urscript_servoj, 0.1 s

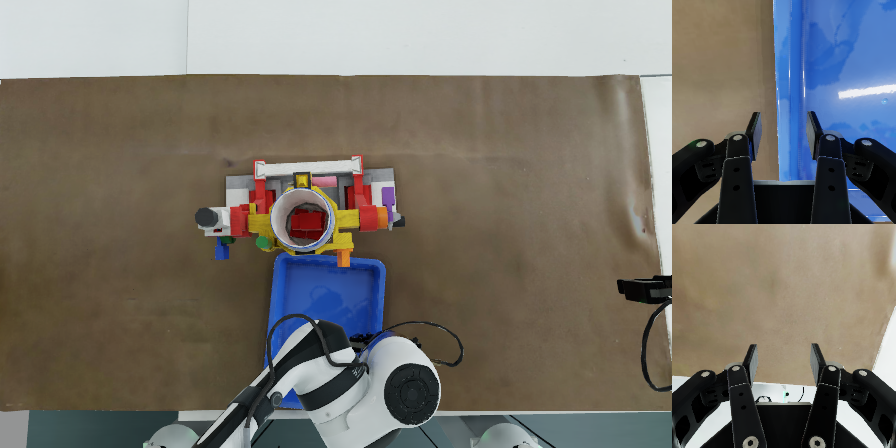R joints 0 -24 -6 -121 -2 98 -8, 429 -454 306, 0 0 -100, 9 -100 0, 54. L joints -60 12 -3 -117 1 129 126, 307 -88 60, 0 0 -100, 10 99 0, 42. Camera 459 2 858, 12 0 -99, -1 -100 0
servoj([-0.0085, -0.4140, -0.0973, -2.1172, -0.0411, 1.7066, -0.1460]) # right
rq_move(99) # right
servoj([-1.0499, 0.2130, -0.0518, -2.0373, 0.0160, 2.2585, 2.2002]) # left
rq_move(133) # left

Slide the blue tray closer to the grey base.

rq_move(98) # right
servoj([-1.0535, 0.2240, -0.0498, -2.0501, 0.0210, 2.2821, 2.1798]) # left
